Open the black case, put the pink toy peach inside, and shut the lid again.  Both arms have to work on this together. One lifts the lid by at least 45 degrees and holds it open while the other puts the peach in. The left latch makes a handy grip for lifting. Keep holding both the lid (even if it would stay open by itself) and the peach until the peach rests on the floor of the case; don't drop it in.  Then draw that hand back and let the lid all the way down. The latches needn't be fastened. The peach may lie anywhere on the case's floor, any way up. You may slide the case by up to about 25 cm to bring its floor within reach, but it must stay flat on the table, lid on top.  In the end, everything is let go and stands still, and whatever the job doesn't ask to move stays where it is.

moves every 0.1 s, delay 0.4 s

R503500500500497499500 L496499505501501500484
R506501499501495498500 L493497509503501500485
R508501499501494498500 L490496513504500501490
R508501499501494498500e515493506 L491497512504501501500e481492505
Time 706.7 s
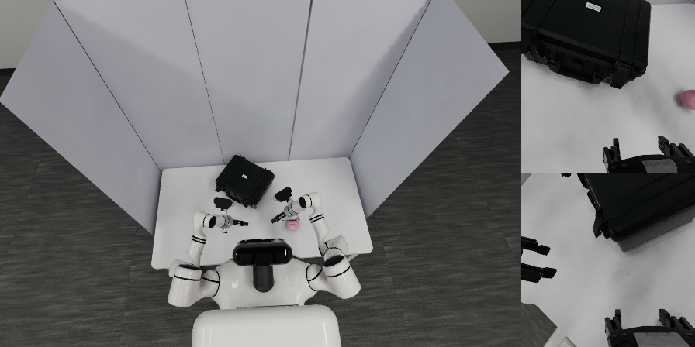C561 R516846373465593510577522560061e564777316 L469844367536589527592472471062e422783297

R509501499500494497500e516491508 L490497512504501501500e478491506
R509500501501495498500 L492498508503501501500
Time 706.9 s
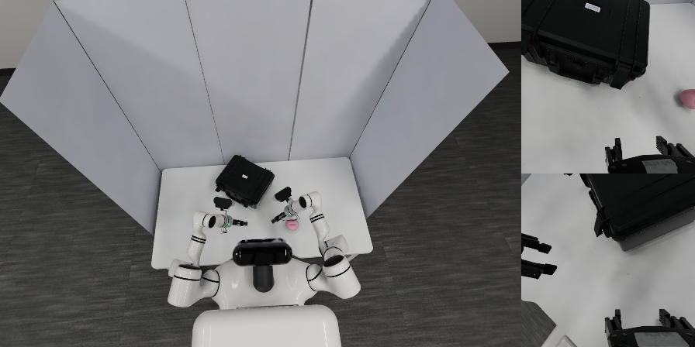C561 R517847373466594510575520563061e564777316 L467844369536589528591473470049e421783297

R508500501501496498500 L493498508502501500500
R507502499501495498500 L492498510503502500500
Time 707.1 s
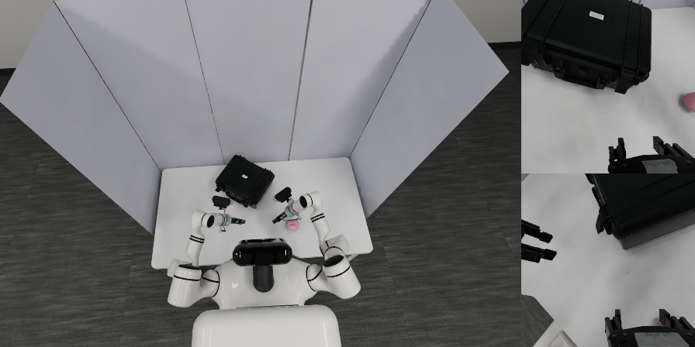C561 R518847372467594509572519567061e566776317 L466843371535588530591474469048e418782298

R508502499501494497500 L490497513504501501500
R508502499500494497500e509493506 L491497512504501500500
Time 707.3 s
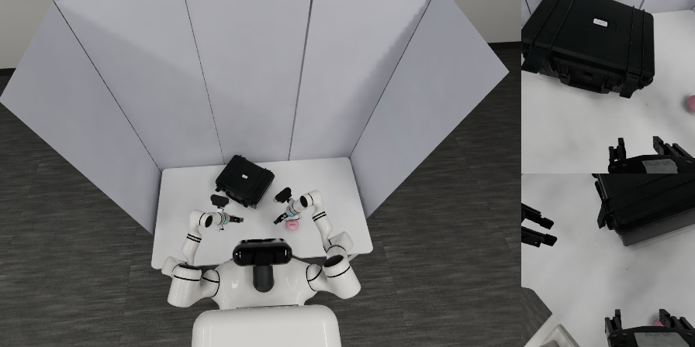C561 R519847373468594508569518570061e568775319 L464843373535588532592476468047e415780299

R508501499500493498500e510492506 L491497512503501500500e490494503
R508500501501495498500 L492498509e491495503
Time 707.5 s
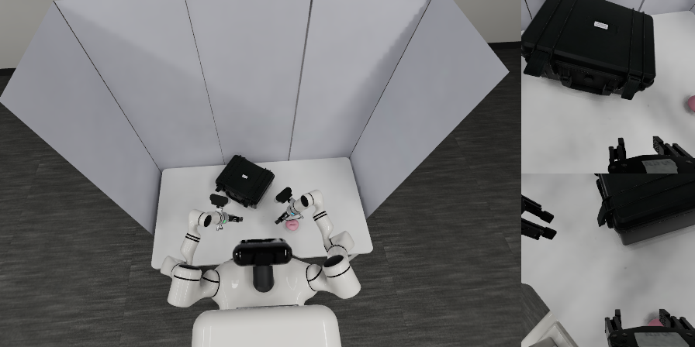C561 R521847372469595508567516573061e569774319 L462842374535587533591476466047e414780299

R507502501501496498500 L493498509503501501500
R507502500501494498500 L493498510504502501500
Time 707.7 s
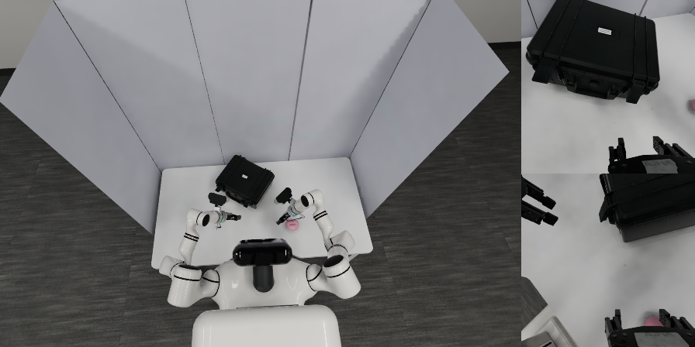C561 R522848372470595506564515575061e570773320 L461842377535587535591478464047e412779299

R508502500501494498500 L489498512504501500500
R508502499501494497500 L489498512503500500500
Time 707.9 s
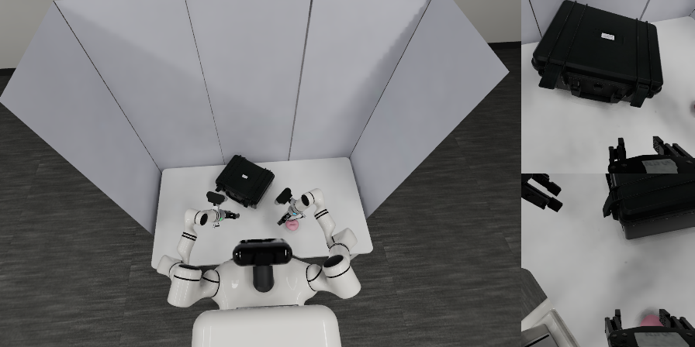C561 R524848372471596506561514578061e572772321 L458841379535586536591478464047e411778300

R508503499501494497500 L489498512503500501500
R506502500500496498500 L493499508
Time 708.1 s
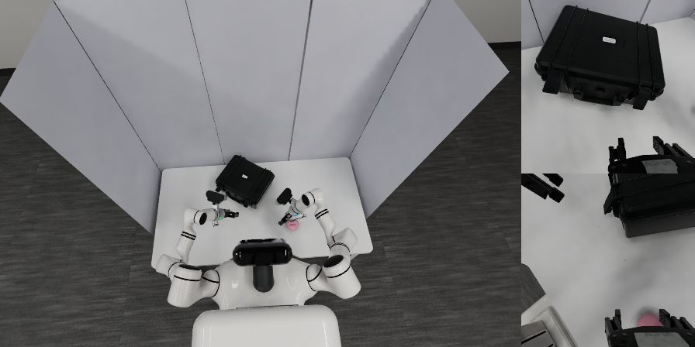C561 R525848372472596505558512581061e572772321 L457841381535585538590480461047e410778300

R506502500500496498500 L493498509503501500500
R506502500501494498500 L492498511504501500500
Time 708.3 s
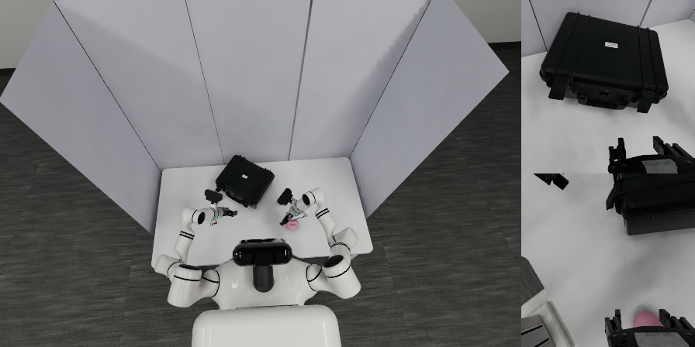C561 R526848372474596505554511583061e573771321 L455840383535585540590481461047e409777300

R508503499501494498500 L489498513504500500500
R508503499501494498500 L489499512503501500500
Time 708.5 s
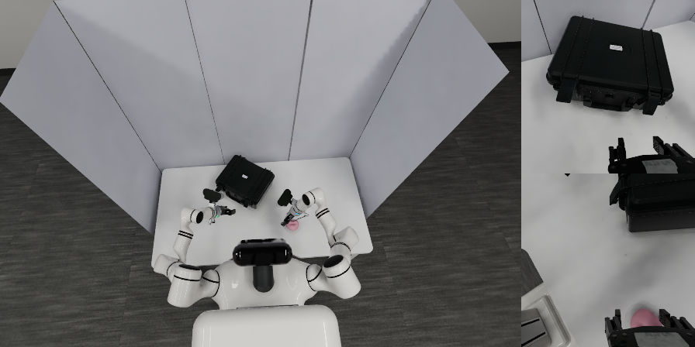C561 R527849372475597504552509585061e573771322 L453840384534584541590483460047e409777300

R508503499501494498500 L489499512503501501500
R507503499500496498500 L493498509
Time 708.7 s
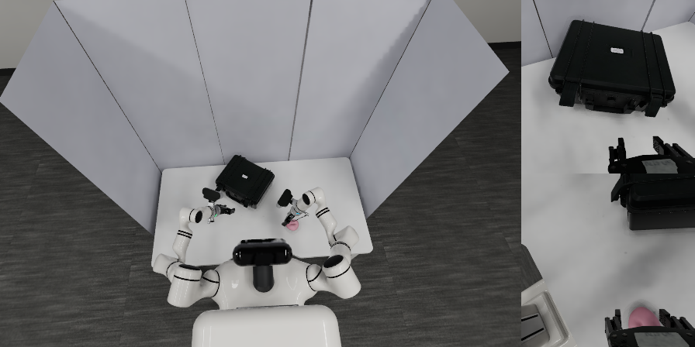C561 R528849372476597504548508587061e573771322 L452840387535583544589484458047e408776300

R507503499500496498500 L494498509503500500500
R507503499501495498500 L491498511504501500500
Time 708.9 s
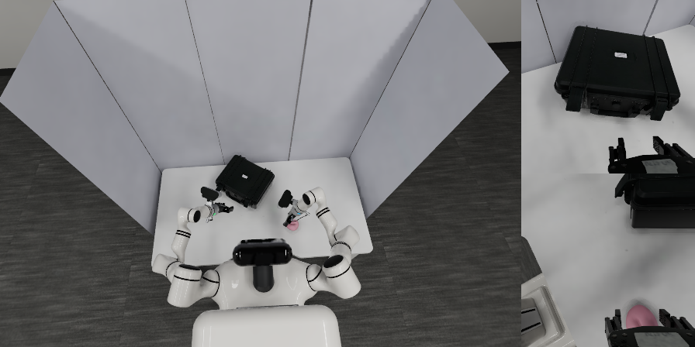C561 R530850372477597504544507590061e574770322 L450840389535582545589485457047e407776301

R507504499501494498500 L489499512504501500500
R508504499501494497500 L489499512503500500500
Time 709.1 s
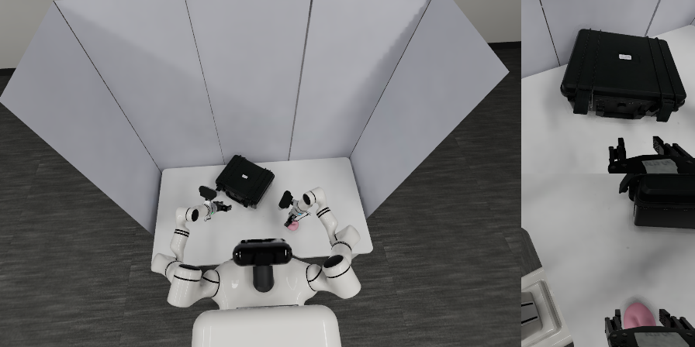C561 R531850372478598504541506591061e574770322 L448840390535582546589487457047e407775301

R508504499500494497500 L490498513503500500500
R506503500500496498500 L493498510
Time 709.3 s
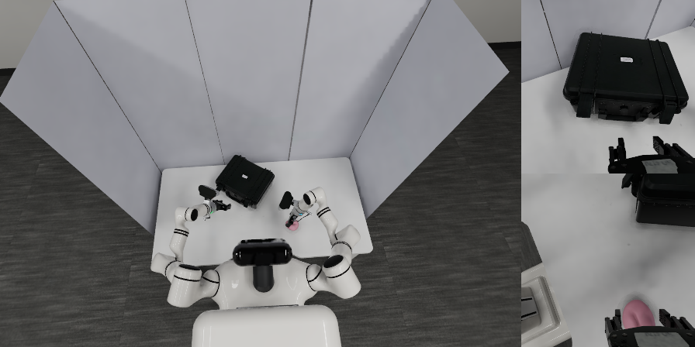C561 R532851372479598503537505593061e575770323 L447839393535580548588488455047e406775301

R505503501501496498500 L493498509503501500500
R505504500501494498500 L492498511504501501500
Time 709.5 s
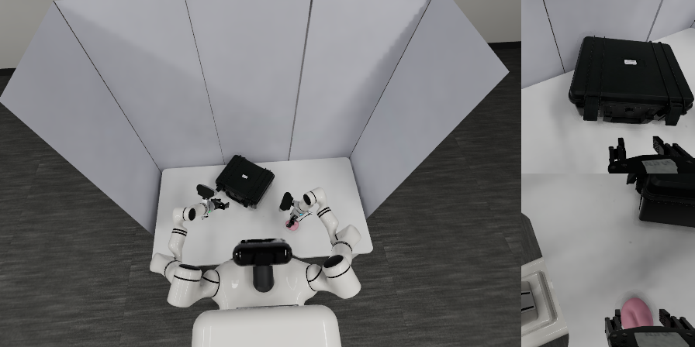C561 R534852371481598503533503594061e575770323 L445839395535579549588489454047e406775302

R507505500501494498500 L490498512503500501500
R507504500501495498500 L492498511503501500500
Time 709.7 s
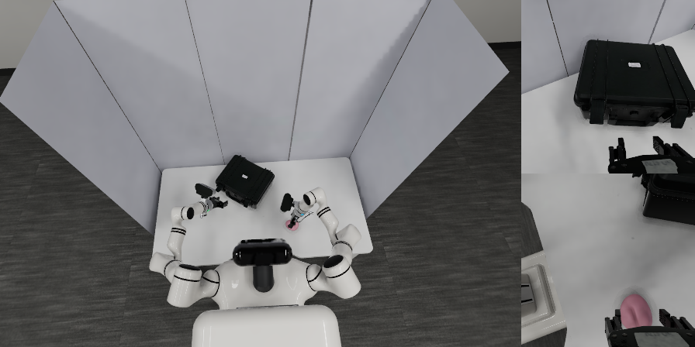C561 R535852371482598503530503595061e575769323 L443839397535579551588490454047e405774302

R505504500501496498500 L492498511503501500500
R505504499500496498500 L493499509503500500500
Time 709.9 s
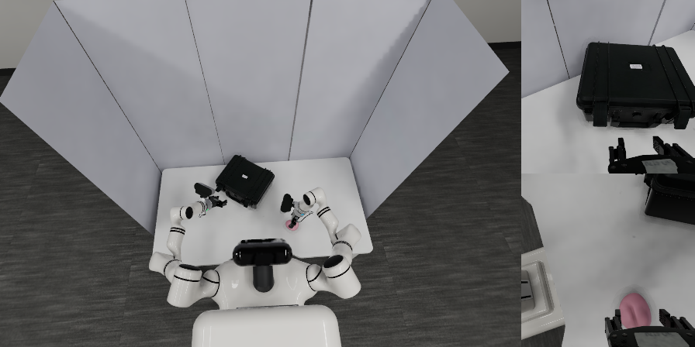C561 R536853371483599503525502597061e575769323 L441839398535578552588492453047e405774303

R505503499500497498500 L495498508
R504503500500497498500 L495499507502500500500
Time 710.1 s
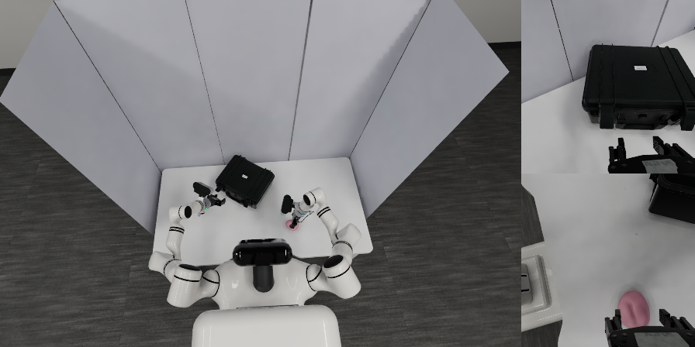C561 R536854371484599503521500598061e575769323 L440839400535577554587494452047e405773303

R503503501501497499500 L495499507
R502503501501497499500 L495499506502500500500
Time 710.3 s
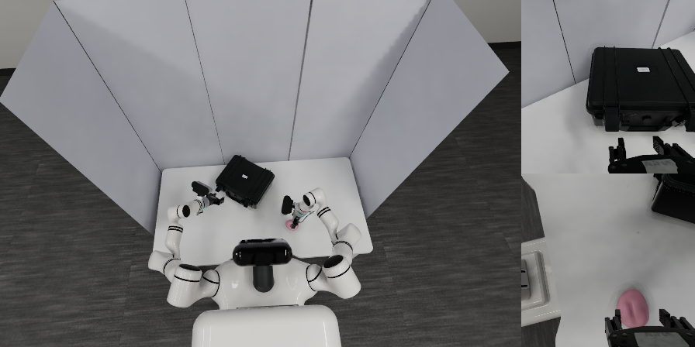C561 R537854371485599503519500598061e575769323 L438839402535576555587495451047e405773304

R502504500500497499500 L496498506
R502504500500498499500 L496499506501500500500
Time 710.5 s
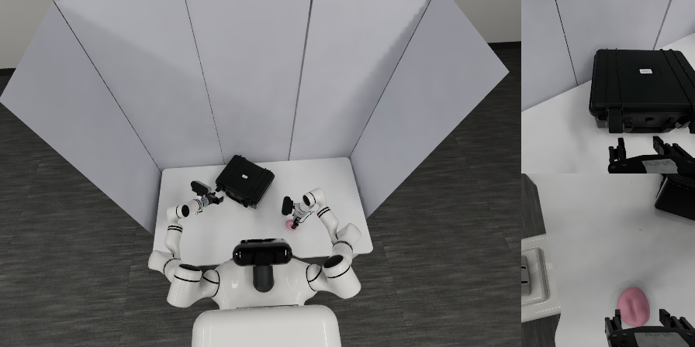C561 R538855371486599502517500599061e575769323 L437839403535575556587496451047e405773304

R501503500500498499500 L496499506502501500500
R500502499 L496498505
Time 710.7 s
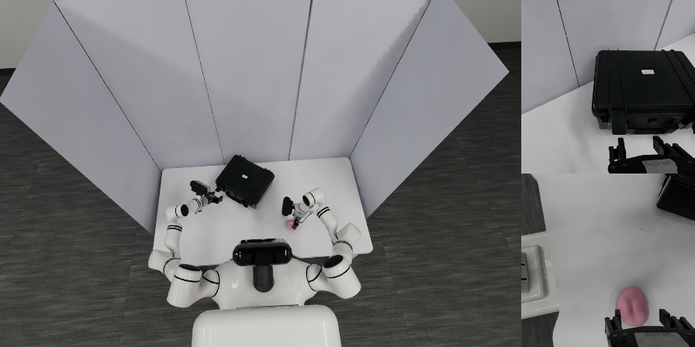C561 R538855371487599503514499599061e575769323 L437839404535575556587496450047e405772305

R500502499501498499500 L496499504
R500502500 L497498504
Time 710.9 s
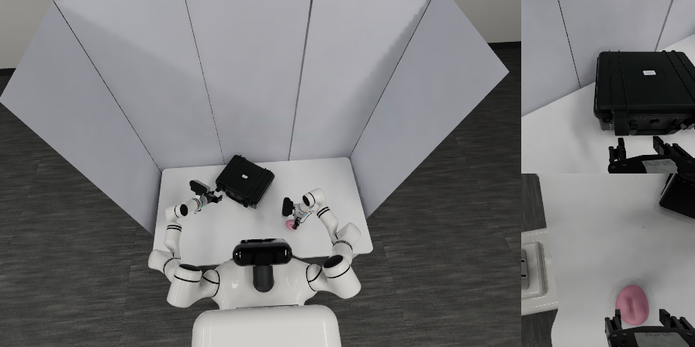C561 R539856371487599503513499599061e575769324 L436839405535574557587497450047e405772305

R500502499500498499500 L498499504501500500500
R501502499 L498499504
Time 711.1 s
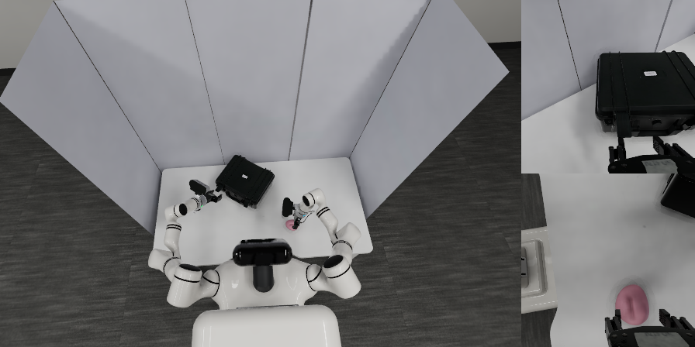C561 R539856371488599503512499599061e575769324 L435839406536574557586497450047e404772306

R500502499 L498499504501500500500
R500503499500498500500 L498498504
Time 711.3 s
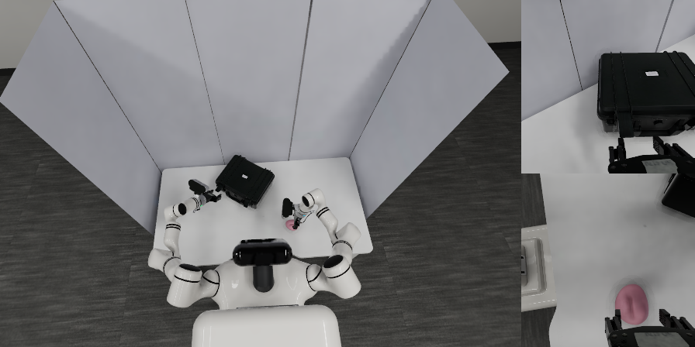C561 R539857371488599503510498599061e575769324 L435839406536574557586497450047e404772306

R500503500 L497498504502500500500
R500502499500499499500 L497499504
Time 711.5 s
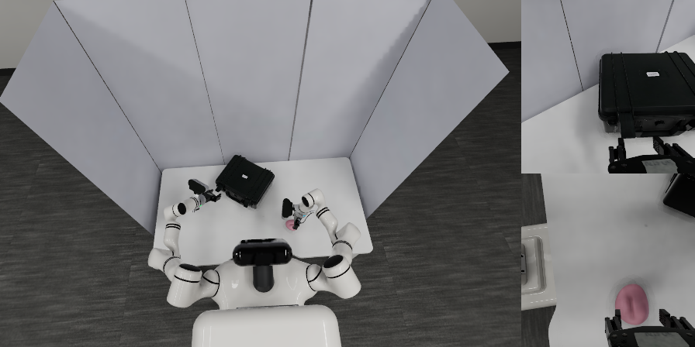C561 R539857371489599503509498600061e575769324 L434839407536573558586498449047e404771306

R500502499 L497500503
R499501500500498500500 L498500502
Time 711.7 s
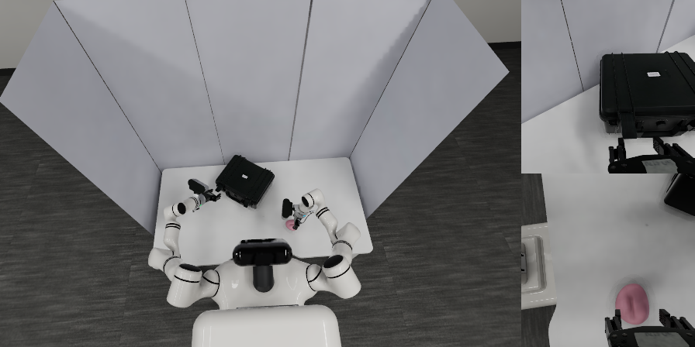C561 R539857371489599503508498600061e575769324 L434839407536573558586498449047e405771307

R500502500 L499498503
R500502499500499499500 L498499503501500500500
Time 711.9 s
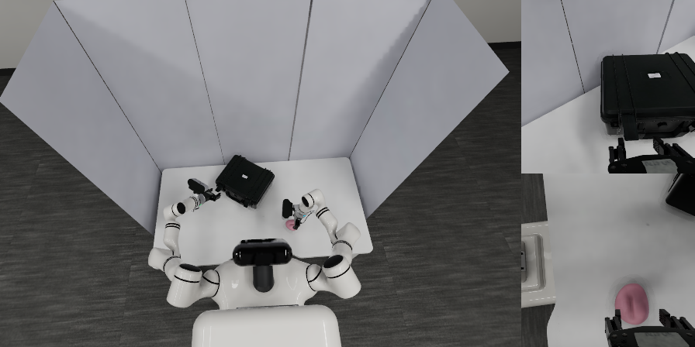C561 R540858371489599503508498600061e575769324 L433838408536572559586499449047e405771307

L498499503
L499499502
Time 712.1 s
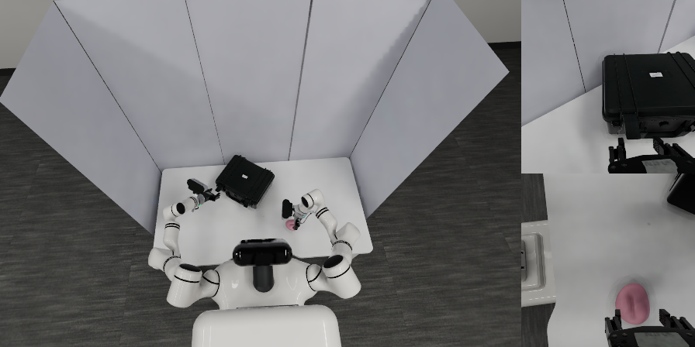C561 R540858371490599503506497600061e575769324 L433839408536572559586499449047e405771307

L500499502
hold
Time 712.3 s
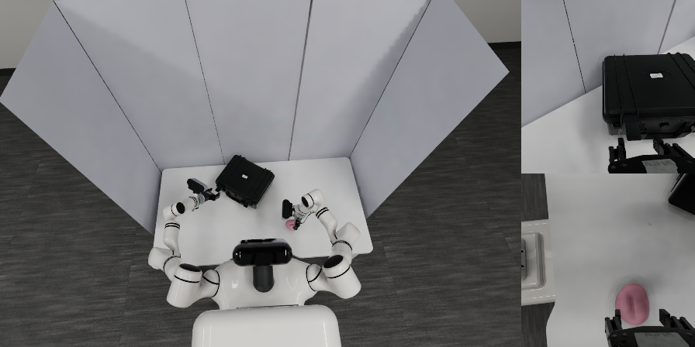C561 R540858371490599503506497600061e575769324 L433839409536572559586499449047e405771307

hold
hold
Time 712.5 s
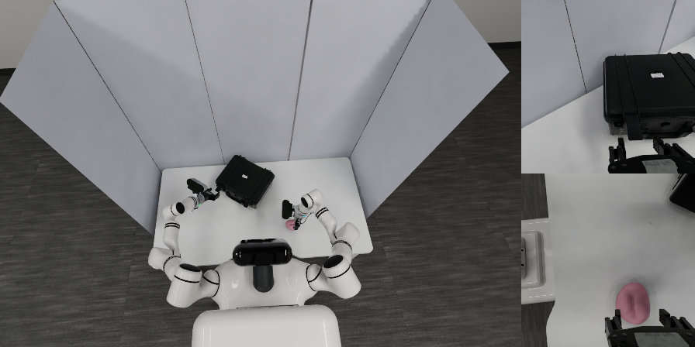C561 R540859371490599503506497600061e574769324 L432839409536572559586499449047e405771307

hold
hold
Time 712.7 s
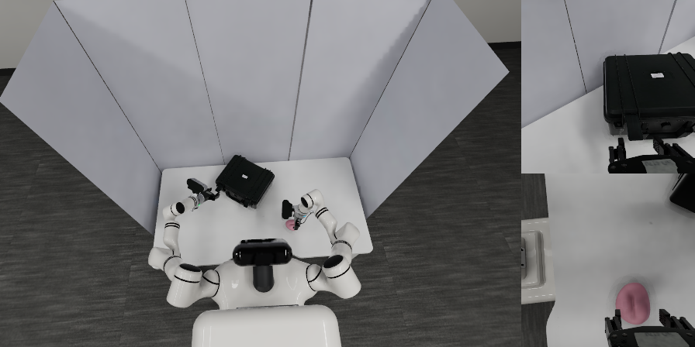C561 R540859371490599503506497600061e574769324 L432839409536572559586499449047e405771307

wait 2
R496505501 L502504503
R493509501501499500500 L505508507
R491511500 L508510508500501500500
R491512500500499501500 L508510509
R492512500 L507510509
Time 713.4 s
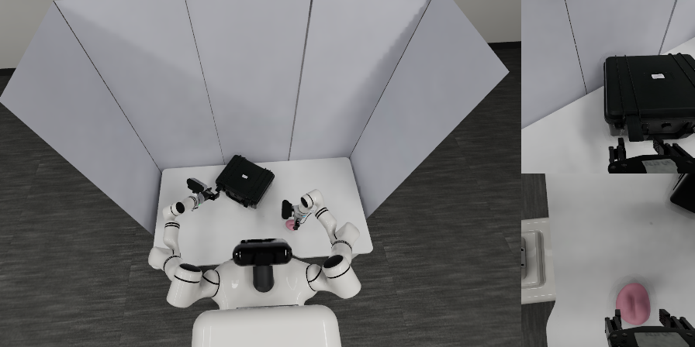C561 R539859371491600503506497600061e574769324 L432839410536572560586500449047e405771308

R491512500 L508510509
R494507500 L506506505
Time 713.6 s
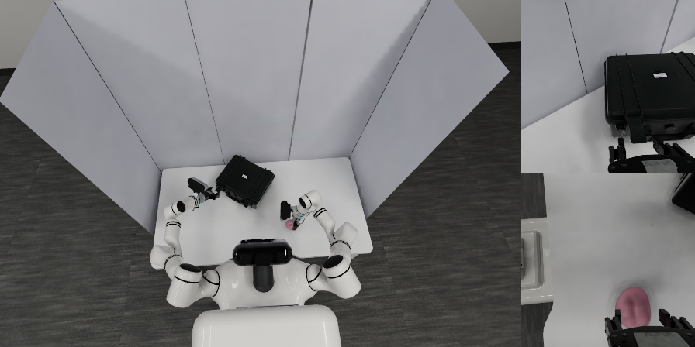C561 R537861371490599504505496600061e572770324 L433841412536572560586500448047e407771310

R497509500 L504503502
R499513501 L502503502
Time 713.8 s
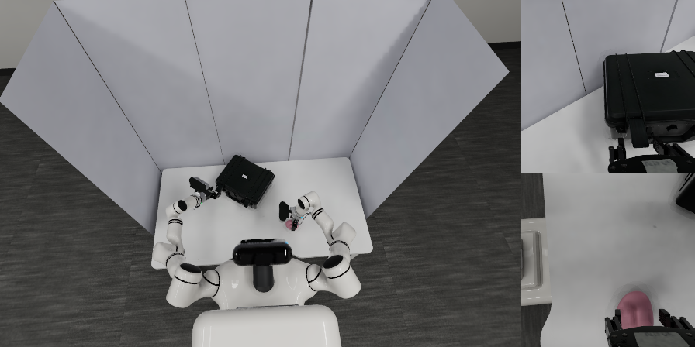C561 R536864371490599504504497600061e570770324 L434843414536572559586500448047e409770313

R499512500 L503503502
R499508500 L503501501
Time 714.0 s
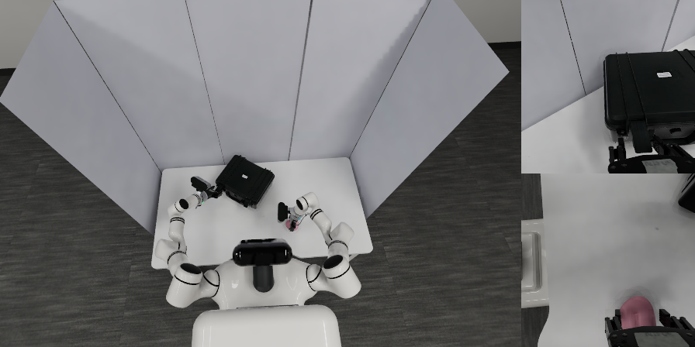C561 R534865371490599504504497600061e569770324 L435845415536572559586500448047e410770315

R500507501
R500504501500499500460 L501501500501500500460
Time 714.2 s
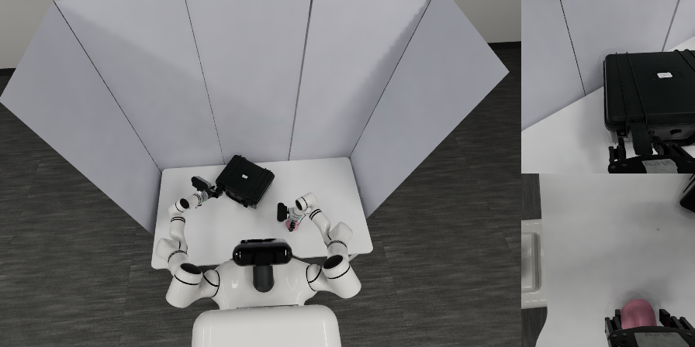C561 R534868371490599504504497600061e568771324 L435845415536572559586500448047e411769315

R500501501500500500460 L501501500501500500460
R500500501501500500460 L501501498500500500465
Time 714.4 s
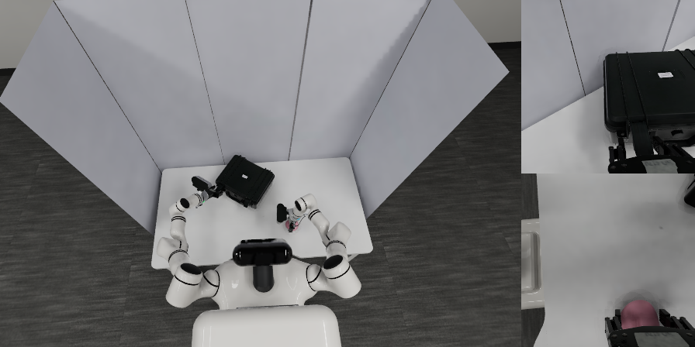C561 R534869371490599504504497600061e567771324 L436845416536572559586500448047e411769316

R500500500500500500460 L499501499500500500479
R501501500500500500460e503497502 L499502499499500500478
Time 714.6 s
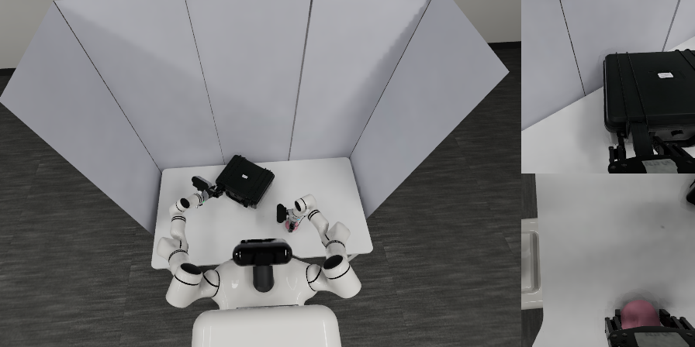C561 R534870371490599503503497600053e566771325 L436845416536572560586501448035e412769316

L499501499499500500478
R501493501502502501490 L505494490498499501490
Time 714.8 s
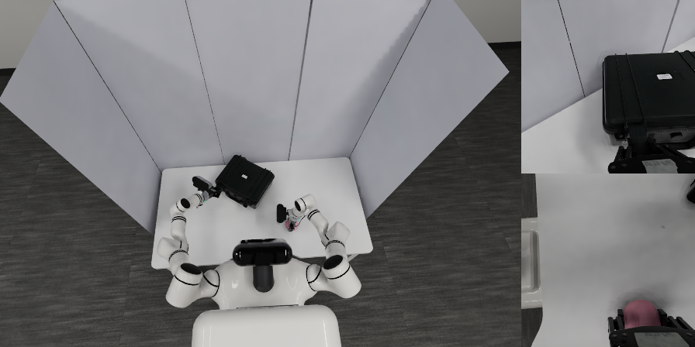C561 R533870372490599504503496600054e566771325 L436845416536571560586500448022e412770316

R501486501504504501490 L511488481496499502490
R504478500506506500490 L520480471495502505490
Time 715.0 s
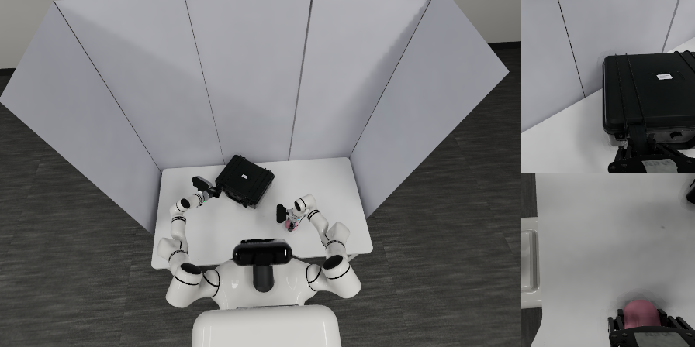C561 R533871371490599504503497600054e566771325 L436845416536571560585500448022e412770316

R506473500508507500490 L527475464493503506490
R505470500509506501490 L531469464493503506490
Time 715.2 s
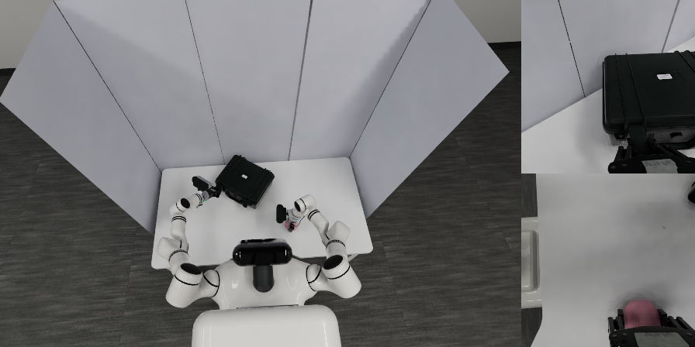C561 R533869372489599505504496600054e568771324 L437844415535572560587499450023e410770314

R506471499509507501490 L530468466493502506490
R505471500508507501490 L531466471493502506490
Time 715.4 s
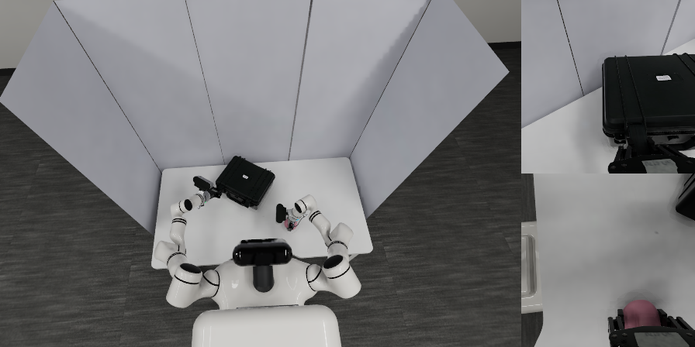C561 R532865372489599509508492599054e571772322 L440840410533575557587499451023e408771311

R504472500508507500490 L534463475493503506490
R504471501509507500490 L536459485494503505490
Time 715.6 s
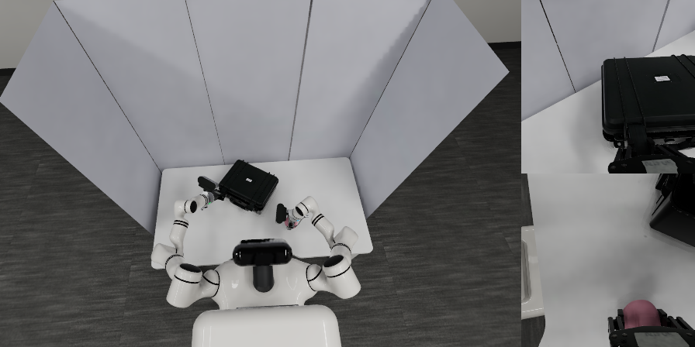C561 R532858372488598516513485598054e576773318 L447833403531579552587499450023e407771309

R503470500509507501490 L536458492494502505490
R504470500509507501490 L532457511495502504490
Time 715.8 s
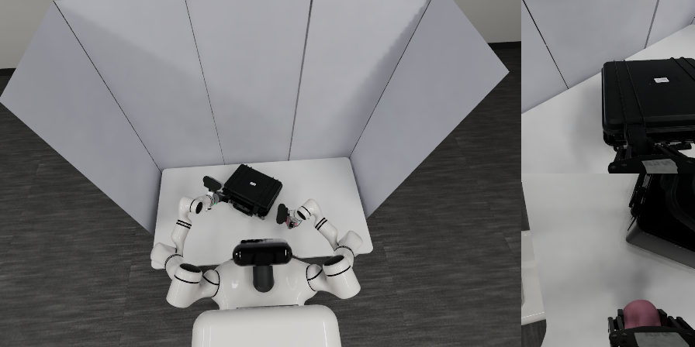C561 R533852372488597523518480596054e579773315 L452827397528583548587499451023e407770312

R504470500509507501490 L528458525496502503490
R503471500508507501490 L526462535497501502490
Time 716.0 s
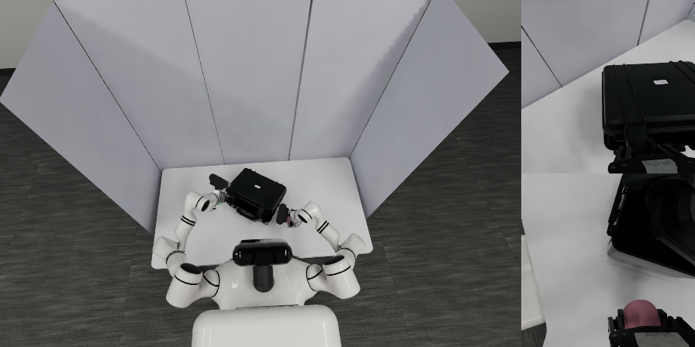C561 R533846372489595530524473593054e580774312 L459819393525587543587500450023e410766319

R502471500508507501490 L527466538497501502490
R500483500505504500490 L518480523
